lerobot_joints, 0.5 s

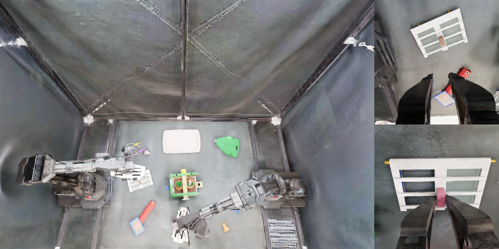R joints 21 37 -16 -1 68 -145, -182 11 25, 0 0 -100, -97 25 0, 10. L joints 8 -23 36 0 77 -83, 25 246 166, 0 0 -100, 0 -100 0, 21. Camera -208 8 1243, 44 -2 -90, 0 -100 3
{"right_j1.pos": 21.2, "right_j2.pos": 37.3, "right_j3.pos": -16.4, "right_j4.pos": -0.6, "right_j5.pos": 68.1, "right_j6.pos": -144.8, "right_grip.pos": 16, "left_j1.pos": 8.4, "left_j2.pos": -23.1, "left_j3.pos": 36.1, "left_j4.pos": 0.2, "left_j5.pos": 76.6, "left_j6.pos": -83.1, "left_grip.pos": 34}

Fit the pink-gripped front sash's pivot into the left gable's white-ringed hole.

{"right_j1.pos": 21.8, "right_j2.pos": 34.7, "right_j3.pos": -19.2, "right_j4.pos": -3.0, "right_j5.pos": 74.7, "right_j6.pos": -141.7, "right_grip.pos": 0, "left_j1.pos": 8.4, "left_j2.pos": -23.1, "left_j3.pos": 36.1, "left_j4.pos": 0.2, "left_j5.pos": 76.6, "left_j6.pos": -83.1, "left_grip.pos": 35}
